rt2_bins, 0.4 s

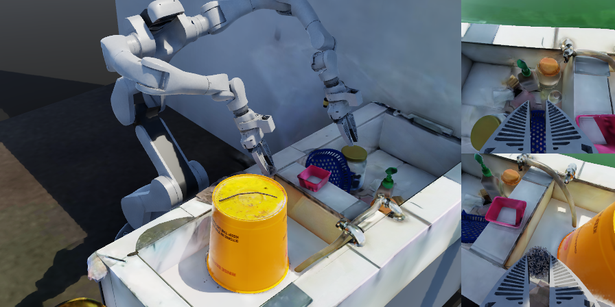R 481 100 96, 42 19 -89, 40 -92 0, 39. L 621 416 149, 43 12 -89, 14 -99 -6, 27. Camera 1535 -1038 1218, -61 55 -56, 67 74 0

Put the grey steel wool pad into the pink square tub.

0 153 169 128 128 125 122 212 128 128 128 128 128 128 195
